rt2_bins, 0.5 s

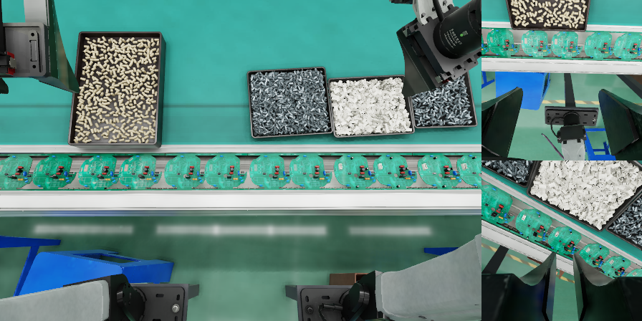R 355 -290 211, 34 14 -93, 54 -84 7, 19. L 273 260 312, 46 2 -89, 2 -100 -1, 87. Camera 54 0 555, 41 1 -91, 1 -100 -1

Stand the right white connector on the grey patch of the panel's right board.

0 152 118 93 120 136 176 199 128 128 128 128 128 128 0
